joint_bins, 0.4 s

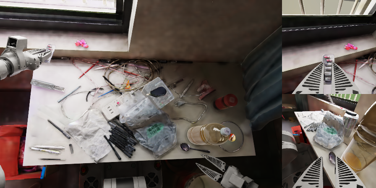R joints -141 -52 42 -103 28 33 40, 201 -353 104, 50 61 -61, 83 -54 14, 39. L joints 10 44 22 -66 -29 54 -36, 721 364 144, 60 -31 -74, -32 -94 13, 21. Camera 300 69 1020, 24 -15 -96, -4 -99 15

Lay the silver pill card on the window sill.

128 128 128 128 128 128 128 84 99 95 131 156 138 145 166 23
